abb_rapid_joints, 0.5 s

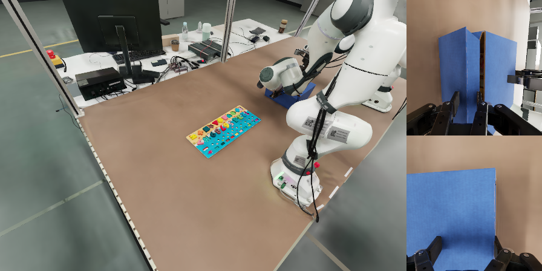R joints 43 11 5 -132 17 152 31, 367 -86 117, -1 23 -97, 4 -97 -23, 80. L joints -66 11 28 -143 -109 135 56, 356 111 112, 4 -81 -58, 3 -58 81, 31. Camera -58 1153 752, 48 -46 -75, -63 -77 8
T_ROB_R: MoveAbsJ [43.3,10.9,5.1,-131.6,17.0,152.2,30.9], vmax, fine, tool0;
T_ROB_R: g_MoveTo 80.2;
T_ROB_L: MoveAbsJ [-66.0,11.1,27.9,-143.5,-109.4,135.4,56.4], vmax, fine, tool0;
T_ROB_L: g_MoveTo 31.4;

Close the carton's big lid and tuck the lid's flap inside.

T_ROB_R: MoveAbsJ [43.4,11.4,5.2,-131.6,17.0,152.4,30.8], vmax, fine, tool0;
T_ROB_R: g_MoveTo 80.0;
T_ROB_L: MoveAbsJ [-65.2,12.9,27.8,-143.1,-112.4,131.2,59.3], vmax, fine, tool0;
T_ROB_L: g_MoveTo 30.2;
